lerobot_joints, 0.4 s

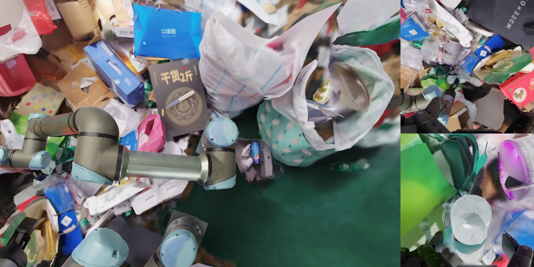R joints 107 -22 51 -127 -83 -42, 780 205 199, 9 15 -98, -87 49 0, 80. L joints 73 -125 113 -103 -81 -14, 378 279 716, 45 3 -89, -1 100 3, 87. Camera 12 -14 1308, 8 -21 -98, -94 -35 0
{"right_j1.pos": 107.2, "right_j2.pos": -22.0, "right_j3.pos": 50.9, "right_j4.pos": -127.0, "right_j5.pos": -83.5, "right_j6.pos": -42.1, "right_grip.pos": 91, "left_j1.pos": 72.6, "left_j2.pos": -125.5, "left_j3.pos": 112.8, "left_j4.pos": -103.5, "left_j5.pos": -81.2, "left_j6.pos": -14.5, "left_grip.pos": 100}

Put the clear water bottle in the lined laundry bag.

{"right_j1.pos": 107.6, "right_j2.pos": -18.3, "right_j3.pos": 48.4, "right_j4.pos": -128.1, "right_j5.pos": -83.6, "right_j6.pos": -41.7, "right_grip.pos": 86, "left_j1.pos": 72.6, "left_j2.pos": -125.5, "left_j3.pos": 112.8, "left_j4.pos": -103.5, "left_j5.pos": -81.2, "left_j6.pos": -14.5, "left_grip.pos": 100}
